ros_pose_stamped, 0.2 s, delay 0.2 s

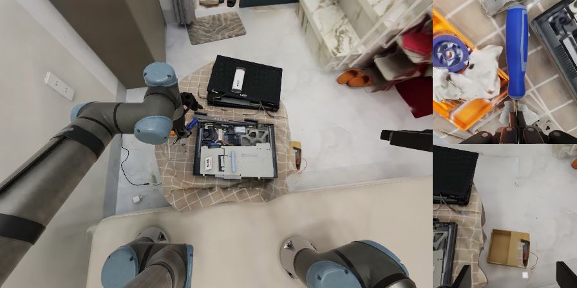R 373 -367 315, 51 0 -86, 1 -100 1, 87. L 456 209 34, -13 8 -99, -54 -84 0, 4. Camera 229 24 628, 31 4 -95, 6 -100 -3
right_pose: {position: {x: 0.3734, y: -0.3673, z: 0.3150}, orientation: {x: 0.965, y: 0.008, z: 0.262, w: 0.004}}
right_gripper: {position: 0.0869}
left_pose: {position: {x: 0.4556, y: 0.2087, z: 0.0342}, orientation: {x: -0.958, y: 0.278, z: 0.073, w: 0.020}}
left_gripper: {position: 0.0043}

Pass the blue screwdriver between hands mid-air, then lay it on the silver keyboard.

right_gripper: {position: 0.0876}
left_pose: {position: {x: 0.4559, y: 0.2088, z: 0.0868}, orientation: {x: -0.958, y: 0.278, z: 0.072, w: 0.021}}
left_gripper: {position: 0.0000}
